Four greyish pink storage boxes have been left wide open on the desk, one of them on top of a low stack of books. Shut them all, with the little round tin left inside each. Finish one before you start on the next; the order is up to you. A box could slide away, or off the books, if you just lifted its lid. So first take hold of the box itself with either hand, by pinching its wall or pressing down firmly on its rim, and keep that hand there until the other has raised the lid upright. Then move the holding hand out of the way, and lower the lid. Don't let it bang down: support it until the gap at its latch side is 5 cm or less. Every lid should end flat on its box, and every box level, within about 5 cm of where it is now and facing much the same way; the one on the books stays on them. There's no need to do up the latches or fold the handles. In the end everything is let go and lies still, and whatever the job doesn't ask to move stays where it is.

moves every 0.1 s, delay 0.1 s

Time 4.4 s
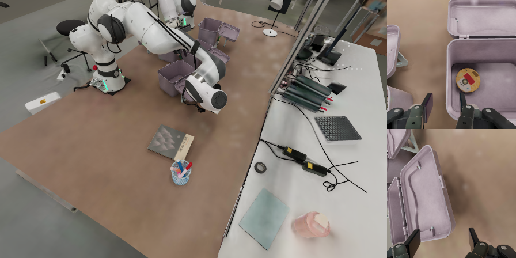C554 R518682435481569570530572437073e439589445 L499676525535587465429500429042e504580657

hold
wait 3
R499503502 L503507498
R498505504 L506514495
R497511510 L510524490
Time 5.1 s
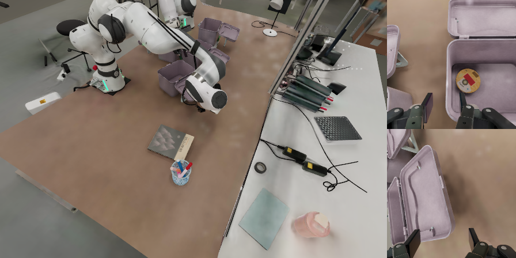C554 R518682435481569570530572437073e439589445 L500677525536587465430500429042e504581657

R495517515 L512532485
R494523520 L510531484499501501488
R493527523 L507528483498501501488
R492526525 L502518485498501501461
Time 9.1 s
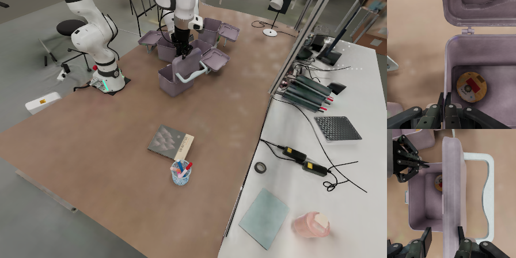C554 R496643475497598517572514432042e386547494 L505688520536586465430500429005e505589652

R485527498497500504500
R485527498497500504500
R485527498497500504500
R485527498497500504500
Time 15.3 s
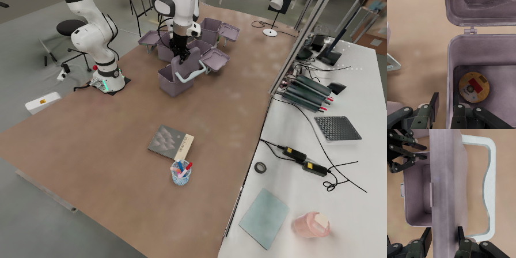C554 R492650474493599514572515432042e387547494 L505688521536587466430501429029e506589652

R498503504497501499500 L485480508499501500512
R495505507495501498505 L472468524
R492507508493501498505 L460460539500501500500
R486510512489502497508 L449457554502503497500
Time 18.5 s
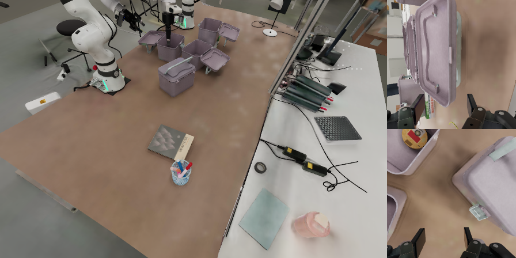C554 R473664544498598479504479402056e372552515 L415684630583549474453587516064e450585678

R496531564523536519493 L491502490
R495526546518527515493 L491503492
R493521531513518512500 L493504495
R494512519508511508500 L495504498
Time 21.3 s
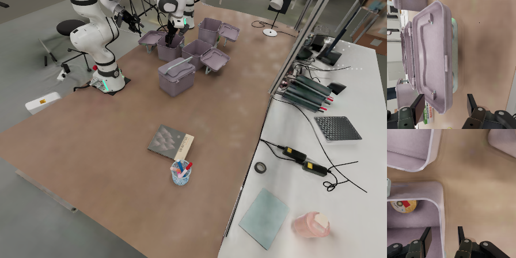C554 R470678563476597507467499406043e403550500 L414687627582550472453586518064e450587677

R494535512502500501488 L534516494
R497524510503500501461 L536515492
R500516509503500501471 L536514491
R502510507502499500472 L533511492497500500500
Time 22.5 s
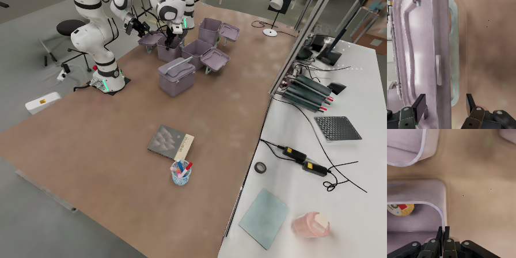C554 R468686565475596508466500406005e412552495 L431696622582551472453586519058e458582673

R501506504 L498464503501501511495
R501506504 L496450506504502517490
R501506504 L498439508506502520494
R501506504 L510428505507502524494
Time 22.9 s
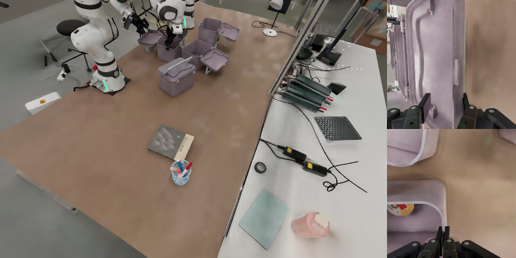C554 R468686565475597508466500406005e412552495 L428688621575560471443580520046e465574677

R501506504 L523422501507502526500
R501506504 L540423497506502527500
R500506504 L553426493505501527500
R499506504 L564438491503501526500
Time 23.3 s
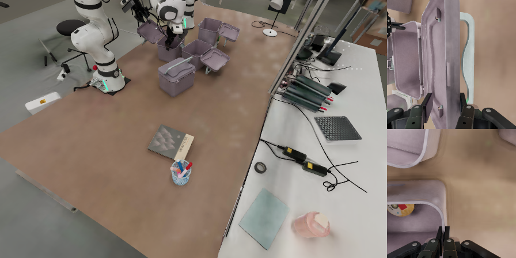C554 R469686565476597508467500406005e412552494 L429668619553581477424558528043e480556692

R500500500 L500500500500500500500
L500500500500500500500
L480515506
L480516505
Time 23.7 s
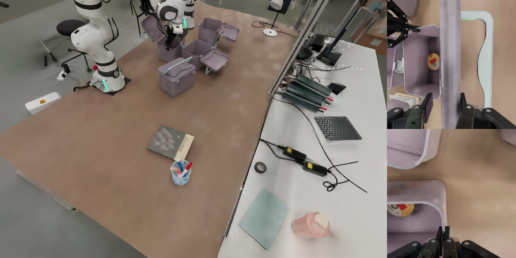C554 R469686565476597508467500406005e412552494 L438657617543587477418548530043e488548709

L489508499502497499500
L495501496501497499500
L498497496500496499500
L499496496500496499500
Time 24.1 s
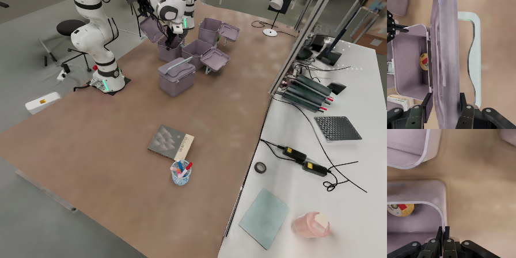C554 R469686565476597508467500406005e412552494 L434661618542588478418548532043e487549705

L499496497500497499500
L499498498
hold
hold
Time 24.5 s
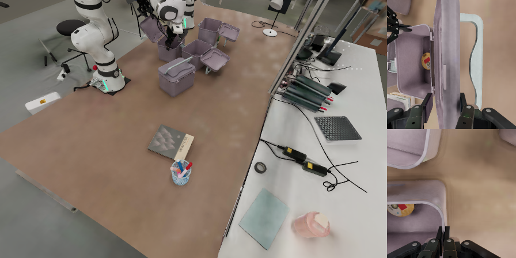C554 R469686565476597508467500406005e412552494 L434660617543587479418548530043e487550703

hold
hold
hold
hold
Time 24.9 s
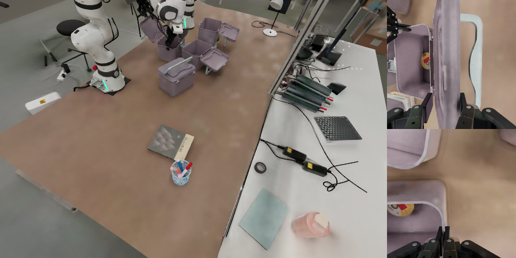C554 R469686565476597508467500406005e412552494 L434660617544587479418548530043e487550703

L506496500500500502500
L510492500500500503500
L519487498501499507500
L527483498502500511500
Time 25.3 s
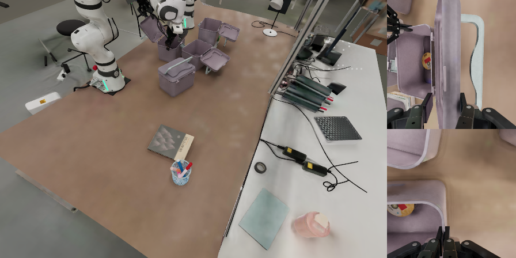C554 R469686565476597508467500406005e412552494 L435659616544588479417548529043e487550704

L535482497502500514500
L541481497501500516500
L543484498501500516500
L542488500500501516500
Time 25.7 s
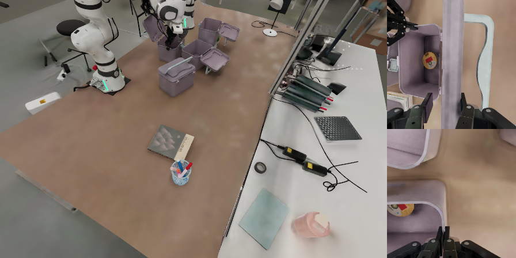C554 R469686565476597508467500406005e412552494 L443654613533593483411537528043e490548712

L537493501500501514500
L532497502500501513500
L525499503499501511500
L520501502499501510500
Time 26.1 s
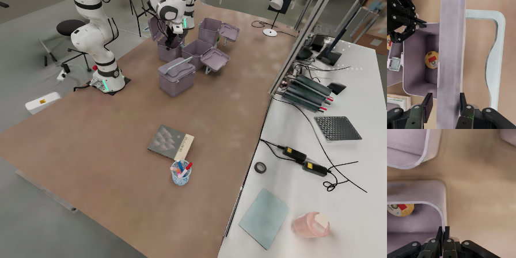C554 R469686565476597508467500406005e412552494 L453651611522596485407525527043e493546720

L514502503499501508500
L510502503499502506500
L506502504498502505500
L503502504498502504500
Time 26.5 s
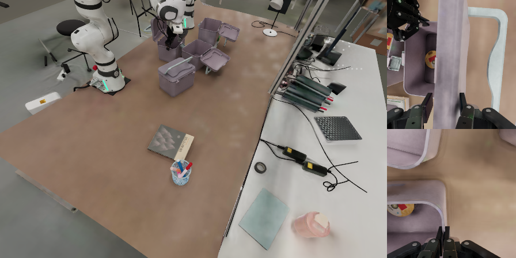C554 R469686565476597508467500406005e412552494 L457651611517598486406520527043e494546723

L503502504498501504500
L503502504498501503500
L503502504498501503500
L503501503499501503500
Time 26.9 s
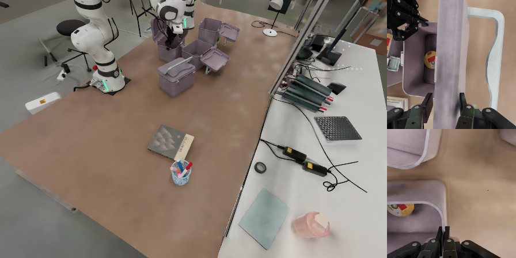C554 R469686565476597508467500406005e412552494 L457651611516598486406519528043e494546724

L502500503
L501500502
hold
hold
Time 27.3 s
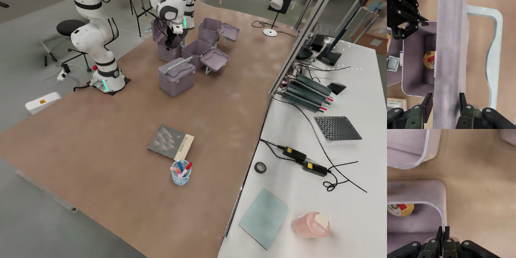C554 R469686565476597508467500406005e412552494 L458651612513598485406517528043e494546726

L498501499
L498501499
L499500498
L499500498
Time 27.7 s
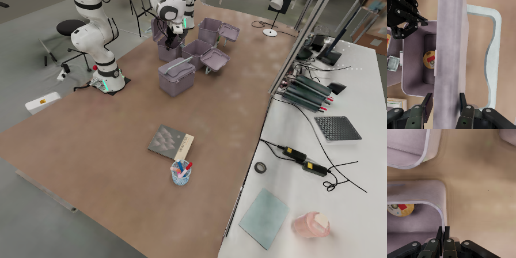C554 R469686565476597508467500406005e412552494 L458651612513598485406517528043e494546727

L499500498
L499500498
L499500498
L499500498
L498500498
L498500499
L498500499
L498500499
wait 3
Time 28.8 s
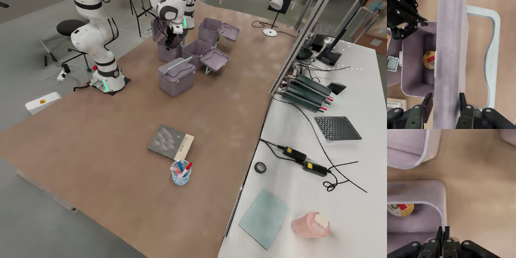C554 R469686565476597508467500406005e412552494 L458651612513598485406517528043e494546726

hold
hold
hold
R500499500500500500540 L502499500
R500499500500500500540 L503499500499500500500
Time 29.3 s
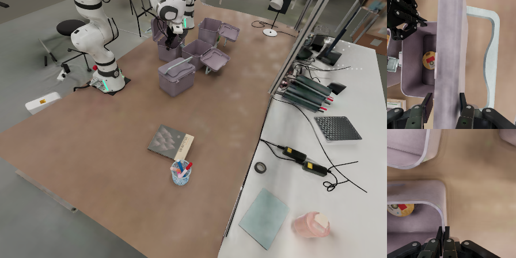C554 R469686565476597508467500406005e412552494 L457651612513598485406517528043e494546726

R500498500500500500539 L505498500
R501496499500500500529 L506498499499501501500
R504486498500500500519 L509499498
R507476496500500500509 L511499497499501503500
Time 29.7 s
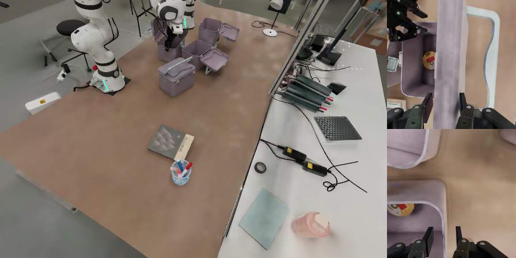C554 R469687565475597509466500406041e412552494 L458651612513598485406517528043e494546726

R515454491 L514501496499501505505
R522435484499498498500 L516503496498501507505
R530421477502497496500 L522507495498500510509
R533415473504496494500 L526511495499499512505
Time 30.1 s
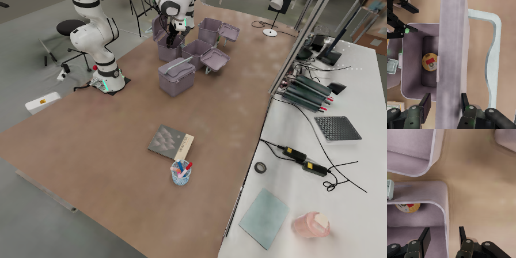C554 R473676563473596513465503406046e406550497 L460651610507599485405511528048e494546726

R536415468507495492505 L532514494500498516511
R537417465509495491505 L536517493500497518507
R540423462512494491506 L536523492501495520514
R542428462515494491500 L535528492501494521508
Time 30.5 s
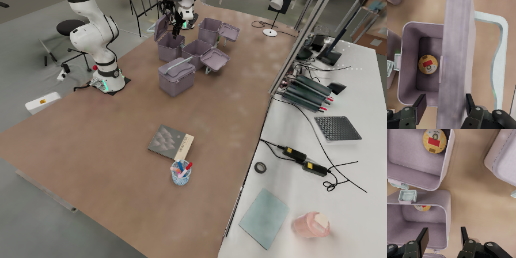C554 R486654554479596520468513406051e393549505 L468654606491599487403494525061e497546724

R546437459517493492505 L530534492502493522517
R550444458519493492500 L526537491503492522510
R555457455521493492506 L521538492504492520513
R559467455522492491500 L518537492505492518505
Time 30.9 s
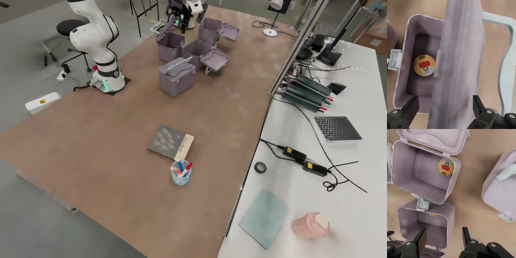C554 R501636539488594533475530408056e393548502 L477662604468594489406470516080e500546717

R563486455523492491507 L515532493505493515500
R565500456524492491500 L513527493504494513500
R565518461524492490505 L513519496504496510500
R566531465524493489500 L515514499503498507500
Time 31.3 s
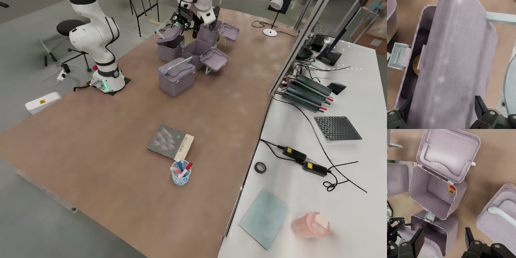C554 R518634522495586551484549415063e405550489 L482672602455589489411455507084e502547708

R563545471523493488506 L518507502502499505500
R560552476523494487500 L520503504502500503500
R555559482522495487505 L523499506
R552562486521496487500 L526496508
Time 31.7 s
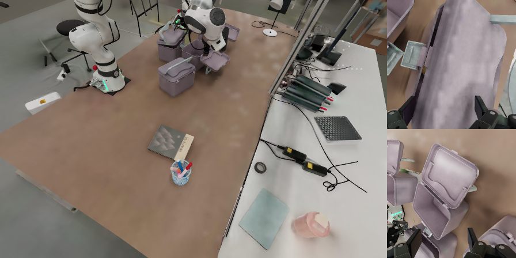C554 R534650510500574567494567426070e421559471 L487676601451587490413452504084e504548704

R547564493519496487505 L525489508
R544565497518497488500 L523483508
R538557504516497488500 L528479506498506497495
R534549508515498489500 L534477505495509493495
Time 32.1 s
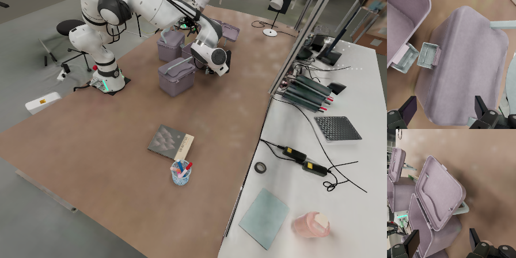C554 R544673506505561579504579439075e435575457 L494673601450586489413450503084e505548704

R527531511511499491500 L542482504490516486484
R522516513507499493500 L546489503487522481488
R518501511504499494500 L546498500485527477478
R515492509502499495500 L545506497483530474487
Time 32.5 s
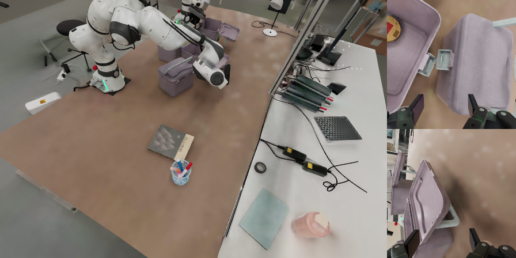C554 R548686507507551585509585448075e442588450 L504669599457589487410460518067e506547707

R512489507501500496500 L537514498485529473478
R510489505 L530519500487528474487
R508491505 L517518504491521480488
R507492504 L508516505494515486495
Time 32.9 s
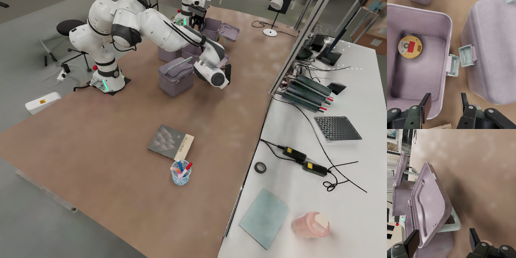C554 R550686508508550586511586449075e443589450 L516671596476595481413487547047e506547708

R506494504 L504511506497509491500
R504496503 L503507506499506494500
R501498501 L503504506499504496500
L502503506500503496500
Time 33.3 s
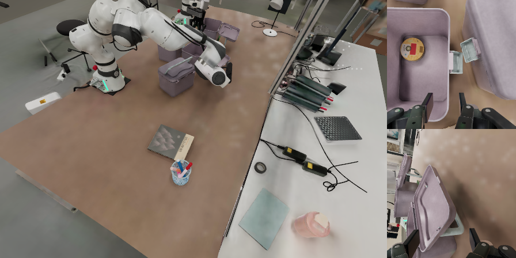C554 R552684509509549587513586450075e443589451 L518674595483596479418498557042e506547707

R499500498 L502503506500502497500
R498500498 L502503506500502497500
R498500498 L501503506
R498500498 L501502505
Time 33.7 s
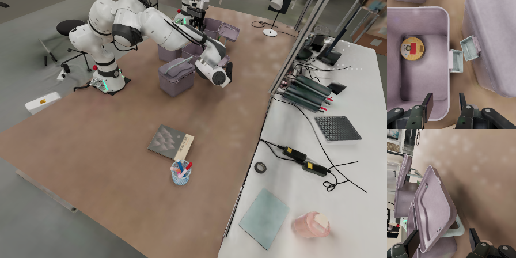C554 R552684510509549587513586450075e444589451 L518674596484596479419499558042e506547707

R498500499 L500500504
R498500499 L500498503
R498500500 L501497502
R498500500 L501497501
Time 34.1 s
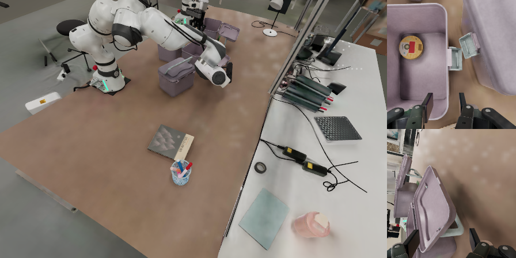C554 R552684509509549586513585450075e444589451 L518675597485597479419500559042e506547707

R498500501 L500497501
R498500501
R498500501
R498500501
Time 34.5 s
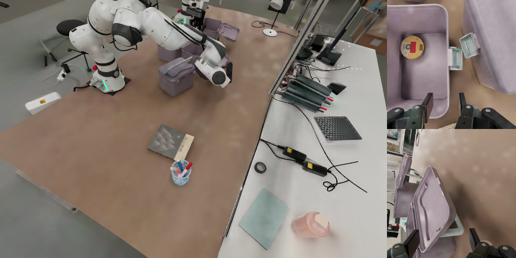C554 R552684509510550586513585450075e443589451 L519674597485597479419501559042e506547708

R498500501
hold
hold
hold
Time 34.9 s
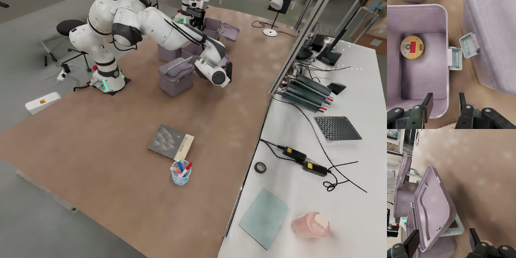C554 R552684509509550586513585450075e443589451 L519674597485597479419500559042e506547708

hold
hold
R500502503 L498509499
R501504507 L496517499
R502508514 L495528496500499500500
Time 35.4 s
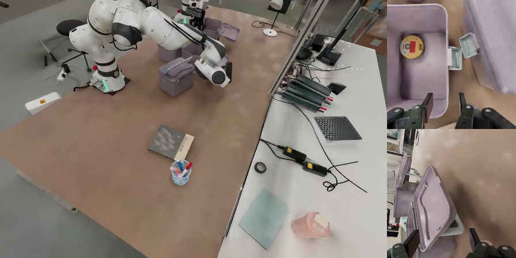C554 R551684509509550586513585450075e443589451 L518675597485597479419500559042e506547707

R504512520 L494538492
R506517527499500500500 L494538489499499500488
R507521532 L494536487499499501488
R508523534 L496525488498500501461
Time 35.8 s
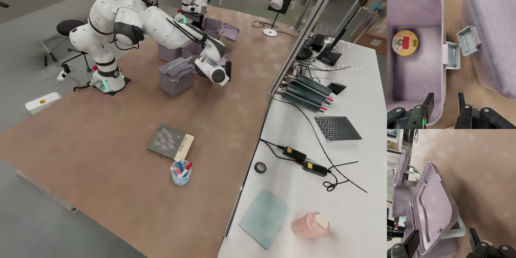C554 R551686514508550586513585449075e444589453 L517682598486597480419500558039e506548703

R509524533 L498515488498501501470
R509523529 L500507488497501501471
R510520524 L499503489497501501480
R509516517 L499503490498501501489
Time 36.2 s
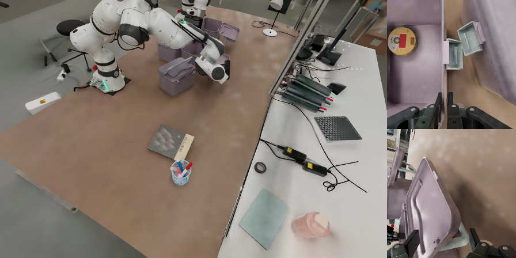C554 R551692525507551586513585448075e448591457 L516687597486597480418500557008e506550699

R510512512 L498504491498501501495
R510505508 L499504491498501501495
R510500506 L499504492499501500495
R510494506502501498493 L501504494
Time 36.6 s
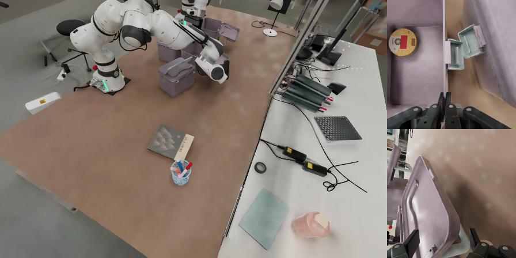C554 R551694529507552585512585448075e449593458 L516687596485597479418500557005e506550698

R510488507501500497493 L502504497
R513477502498498490487 L502504499
R516468496495495484492 L502504501
R515454493492492477484 L502504502
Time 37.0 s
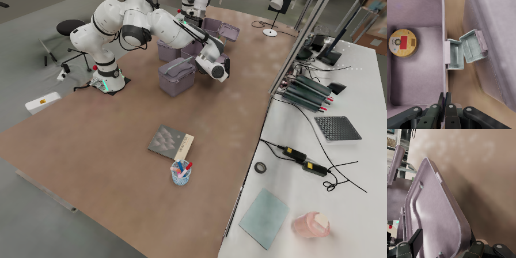C554 R553692529508552585517584448063e449591459 L515687594485597478418501558005e506550697

R511442494489490472490 L502504503
R499433499486487468486 L502504503
R486430504483485467494 L502504503
R470433512480484467494 L502504503
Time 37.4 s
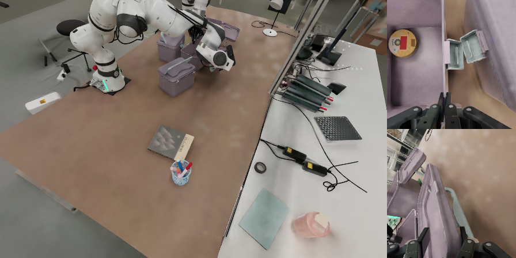C554 R558675528516556581544570443046e443581461 L516687594486596478418501558005e506550697

R458438518478484467500 L502504503
R447450523478485469500 L502504504
R441461526478486471500 L502504504
R440476523479487474500 L502504504
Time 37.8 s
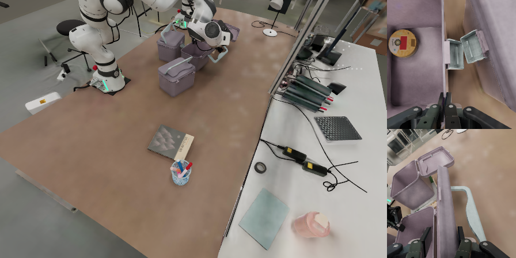C554 R549655536524563574572540443042e428564469 L516687594486596478418501558005e506550697

R443486520479488477500 L502504504
R453495513481491481500 L502504504
R462499508483493484500 L502504504
R474501503487495489500 L502504504
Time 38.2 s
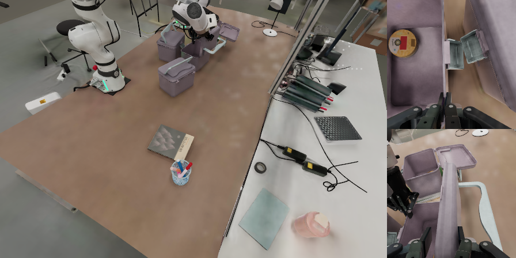C554 R534649545530568567585514448042e411552484 L516687594486596478418501558005e506550697

R483500501490496492500 L502504504
R492498499494497495500 L502504504
R498497500497498496500 L502504504
R501496501 L502504504
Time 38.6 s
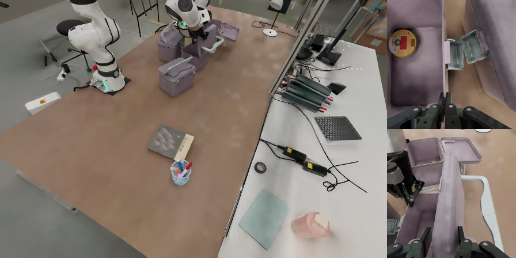C554 R528650545533572561586502450042e402549496 L516687594486596478418501558005e506550697

R503495503 L502504504
R503495504 L502504504
R504494504 L502504504
R503494505 L502504504
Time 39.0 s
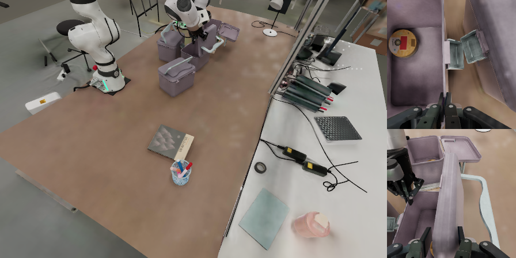C554 R527651545534572560587501450042e401549497 L516687594486596478419501558005e506550697

R504494505 L502504504
R503494504 L502504504
R502495503 L502504504
R501497502 L502504504
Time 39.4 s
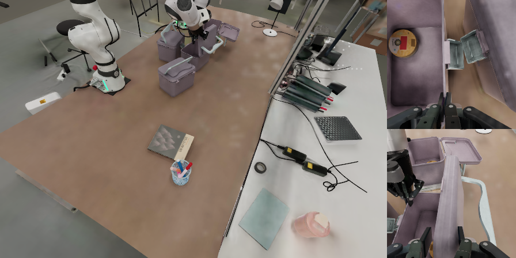C554 R528650546534572560587500451042e401549497 L516687594486596478419501558005e506550697

L502504504
L502504504
L502504504
L502504504
